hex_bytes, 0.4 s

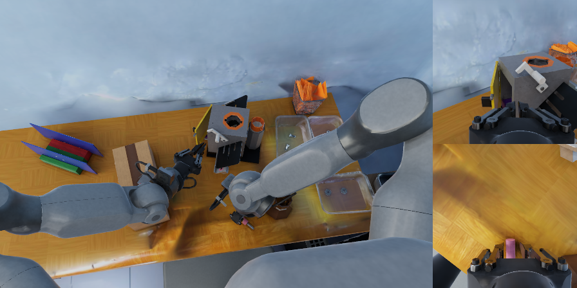R 82 973 211, 0 100 0, 66 0 75, 31. L -41 851 416, 45 39 80, 87 0 -49, 8. Camera 990, 0 90 44, 100 0 0

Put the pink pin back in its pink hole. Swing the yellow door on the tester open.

80B80C7FB7FB804808A4A7997558178A376F7C2EC8
